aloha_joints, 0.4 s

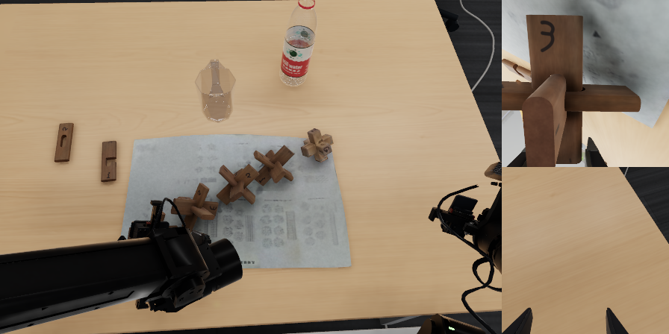R joints -20 31 34 -43 0 0, 203 -379 142, 67 -26 -70, -37 -93 0, 45. L joints -64 93 50 -59 -50 23, 207 169 66, 61 46 -65, -79 23 -57, 28. Camera -1 4 704, 46 -5 -88, -5 -100 3
[-1.121, 1.618, 0.868, -1.036, -0.869, 0.400, 0.32, -0.351, 0.549, 0.594, -0.754, 0.000, 0.004, 0.52]

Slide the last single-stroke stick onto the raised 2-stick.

[-1.133, 1.618, 0.873, -1.057, -0.865, 0.380, 0.53, -0.351, 0.549, 0.594, -0.754, 0.000, 0.004, 0.52]
